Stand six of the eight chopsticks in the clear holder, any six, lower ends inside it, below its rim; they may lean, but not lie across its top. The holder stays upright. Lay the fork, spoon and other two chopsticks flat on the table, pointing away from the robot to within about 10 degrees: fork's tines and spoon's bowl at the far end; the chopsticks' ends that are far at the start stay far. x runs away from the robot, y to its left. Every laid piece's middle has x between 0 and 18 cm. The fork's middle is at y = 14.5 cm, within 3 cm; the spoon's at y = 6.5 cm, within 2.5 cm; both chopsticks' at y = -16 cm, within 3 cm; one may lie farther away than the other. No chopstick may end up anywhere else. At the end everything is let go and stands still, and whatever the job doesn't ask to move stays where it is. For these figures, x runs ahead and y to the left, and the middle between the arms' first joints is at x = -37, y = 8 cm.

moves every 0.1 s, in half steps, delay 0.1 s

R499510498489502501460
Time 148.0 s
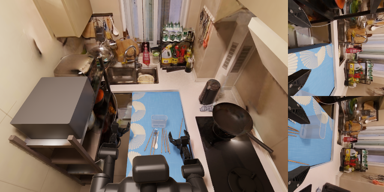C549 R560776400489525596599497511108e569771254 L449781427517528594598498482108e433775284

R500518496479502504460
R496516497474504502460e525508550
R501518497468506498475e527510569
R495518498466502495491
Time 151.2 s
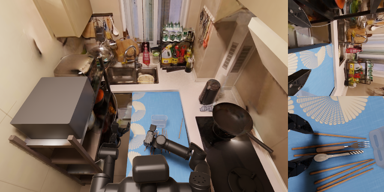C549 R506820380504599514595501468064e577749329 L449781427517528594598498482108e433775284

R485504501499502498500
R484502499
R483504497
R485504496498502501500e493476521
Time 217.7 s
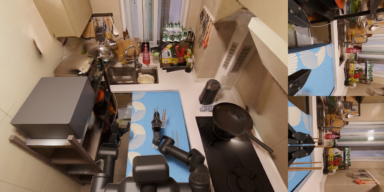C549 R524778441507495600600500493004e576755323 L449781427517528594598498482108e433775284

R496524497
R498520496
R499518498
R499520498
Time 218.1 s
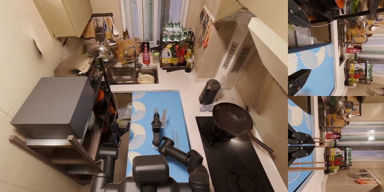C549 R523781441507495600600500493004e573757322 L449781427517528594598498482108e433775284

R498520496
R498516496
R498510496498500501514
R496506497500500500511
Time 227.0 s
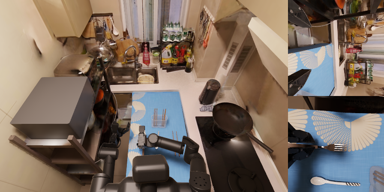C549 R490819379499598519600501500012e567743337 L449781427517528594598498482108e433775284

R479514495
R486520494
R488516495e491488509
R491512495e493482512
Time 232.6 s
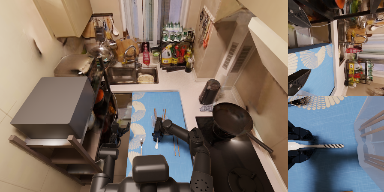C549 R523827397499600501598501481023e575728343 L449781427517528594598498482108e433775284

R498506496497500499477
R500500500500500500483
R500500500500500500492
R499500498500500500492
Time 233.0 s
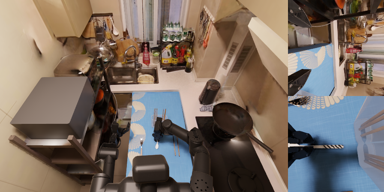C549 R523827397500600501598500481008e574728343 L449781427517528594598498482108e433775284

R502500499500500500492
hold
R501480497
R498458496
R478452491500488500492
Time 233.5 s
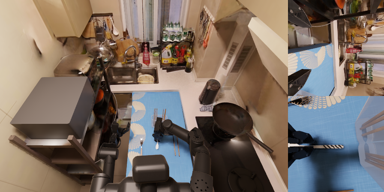C549 R524824396500600500598500481008e575728343 L449781427517528594598498482108e433775284

R459462485500476500492
R441478476500468500492
R437490473500464500492
R439496472500466500492
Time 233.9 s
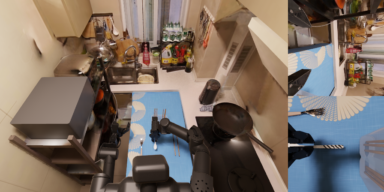C549 R514819392500600500600500501008e572725345 L449781427517528594598498482108e433775284

R448496477500470500492
R466496486500480500492
R487496495500462500492
R498498501500438500492
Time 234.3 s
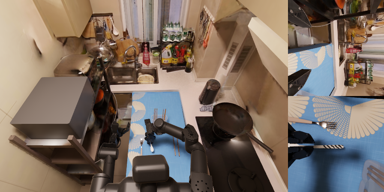C549 R507819388500600499597500524008e565723347 L449781427517528594598498482108e433775284

R500496504502414499492e442472513
R498494505502402499492e448464512
R494492501500396500492
R496490500499388498492
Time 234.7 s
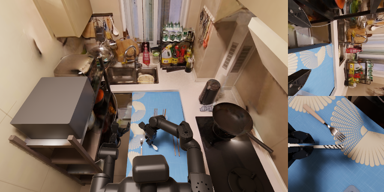C549 R507819389499600500567501574008e558717349 L449781427517528594598498482108e433775284

R503492496500376496492e509424513
R507492496500364496492e523422511
R513494489499356494492e532424506
R523496484497356490492e539436503
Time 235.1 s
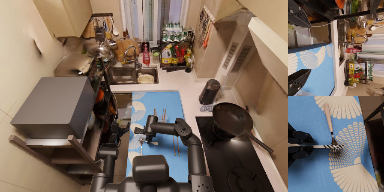C549 R504818391496600502501498600008e560707350 L449781427517528594598498482108e433775284

R526500480497366490492e536454500
R524502490499382494492
R517502498501396497492
R513500505501400497492
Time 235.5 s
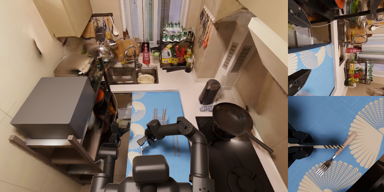C549 R506818388499600500422499562008e564701351 L449781427517528594598498482108e433775284

R511498504501412497492e504520500
R507498505502424499492e500530500
R497516499499452503492
R496528500498476501492
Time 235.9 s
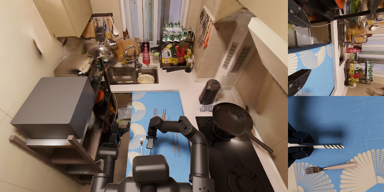C549 R508819389500600501401500513008e564703351 L449781427517528594598498482108e433775284

R494526496497488499492
R498522496497492499492e501536497
R497520499498492501492e506538495
R495520494497494504492
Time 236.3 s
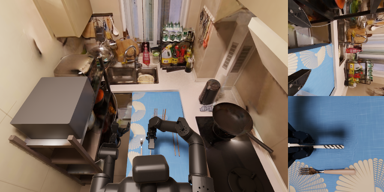C549 R507823389501600499400501505008e562708350 L449781427517528594598498482108e433775284

R496512497
R495512498
R495514498
R497518495e506528495
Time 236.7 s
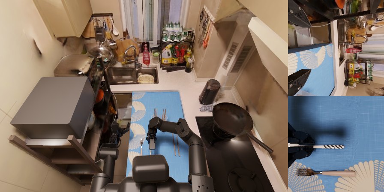C549 R507825389500600499400500504008e562712350 L449781427517528594598498482108e433775284

R498512496e511528495
R495506494499500503514
R496502497500500500512
R499502498500500500510
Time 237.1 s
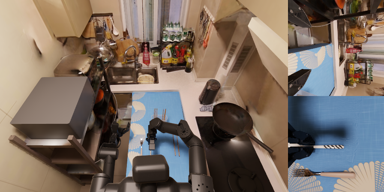C549 R507827389500600500400500503016e562715349 L449781427517528594598498482108e433775284

hold
R496500497
hold
hold
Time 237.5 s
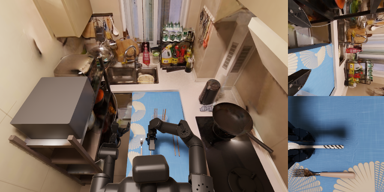C549 R507827389500600499400500503019e563714349 L449781427517528594598498482108e433775284

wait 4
R500476500
R501452497
R504424489501500502521
R509412478501500502521
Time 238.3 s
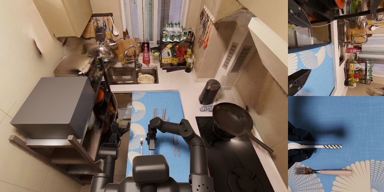C549 R507819387500600499400500503023e567710349 L449781427517528594598498482108e433775284

R510416471500500500516e564462490
R510424471502500499506e558472487
R502456481
R499482494
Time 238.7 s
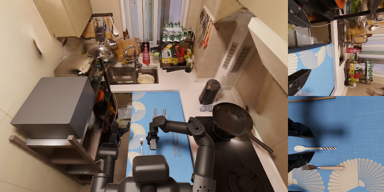C549 R509806381500600499400500504039e576704348 L449781427517528594598498482108e433775284

R501496502
hold
hold
hold
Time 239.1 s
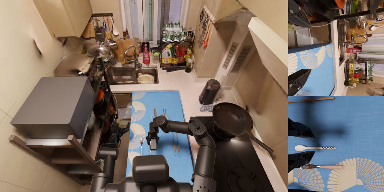C549 R509806381500600499400500503039e577704348 L449781427517528594598498482108e433775284

hold
hold
hold
hold
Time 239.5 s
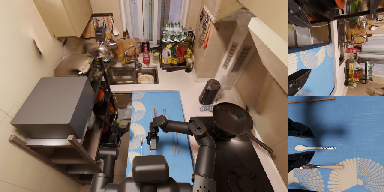C549 R509806381500600499400500504039e577704348 L449781427517528594598498482108e433775284

hold
hold
hold
hold
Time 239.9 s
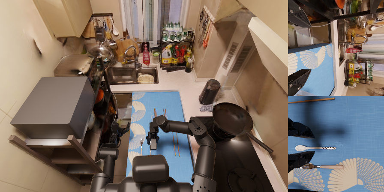C549 R509806381500600499400500504039e577704348 L449781427517528594598498482108e433775284

hold
hold
hold
hold
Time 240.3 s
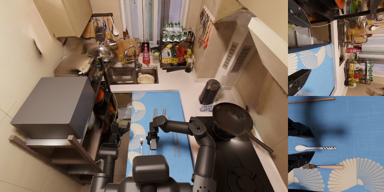C549 R509806381500600499400500504039e577704348 L449781427517528594598498482108e433775284

done
